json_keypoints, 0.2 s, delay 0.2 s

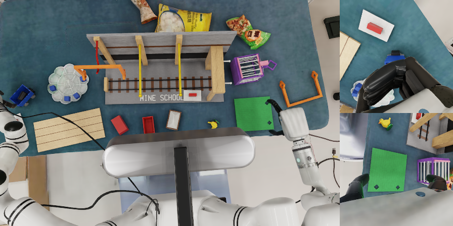R 292 -376 149, 34 39 -85, 91 8 40, 105, tips -2 71 141, -9 166 143, -18 70 92, -34 75 80, -51 77 69. L 463 608 95, 16 -17 -97, 72 70 0, 64, tips 1 87 130, 16 142 147, 20 69 88, 37 74 78, 53 78 69. Camera 193 3 1127, 15 -1 -99, -10 -100 0
{"right": {"points": [250.5, -422.5, 251.5, 234.8, -380.7, 123.8, 348.7, -370.5, 174.3], "thumb": [-2.1, 70.9, 140.7], "index": [-9.3, 166.2, 143.4], "middle": [-17.9, 69.6, 92.3], "ring": [-34.3, 74.5, 80.4], "little": [-50.5, 76.9, 69.1]}, "left": {"points": [443.8, 628.3, 211.7, 493.0, 637.1, 94.8, 433.0, 578.7, 95.2], "thumb": [0.8, 86.8, 130.1], "index": [16.0, 142.1, 147.2], "middle": [20.5, 68.8, 87.6], "ring": [37.1, 73.8, 77.8], "little": [53.2, 77.6, 69.3]}}

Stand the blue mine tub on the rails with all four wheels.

{"left": {"points": [443.1, 624.2, 197.2, 496.5, 635.3, 81.0, 433.5, 569.5, 81.5], "thumb": [0.7, 87.5, 129.5], "index": [16.0, 141.8, 147.3]}}
